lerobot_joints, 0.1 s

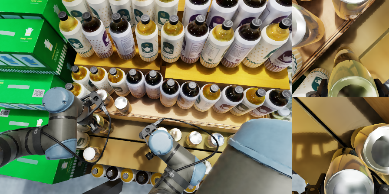R joints -32 -131 -135 -5 92 13, 320 -28 106, 0 0 -100, 71 -70 -1, 63. L joints -76 -108 -141 -22 92 58, 393 272 219, 0 0 -100, -70 -71 0, 70. Camera 288 -30 950, 31 12 -94, 14 -99 -8
{"right_j1.pos": -31.5, "right_j2.pos": -131.3, "right_j3.pos": -134.8, "right_j4.pos": -5.3, "right_j5.pos": 91.5, "right_j6.pos": 13.1, "right_grip.pos": 72, "left_j1.pos": -76.0, "left_j2.pos": -107.6, "left_j3.pos": -140.7, "left_j4.pos": -21.7, "left_j5.pos": 91.5, "left_j6.pos": 58.3, "left_grip.pos": 80}

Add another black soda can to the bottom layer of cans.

{"right_j1.pos": -31.6, "right_j2.pos": -131.6, "right_j3.pos": -134.8, "right_j4.pos": -5.0, "right_j5.pos": 91.4, "right_j6.pos": 13.0, "right_grip.pos": 32, "left_j1.pos": -76.0, "left_j2.pos": -106.5, "left_j3.pos": -140.6, "left_j4.pos": -22.9, "left_j5.pos": 91.5, "left_j6.pos": 58.3, "left_grip.pos": 34}
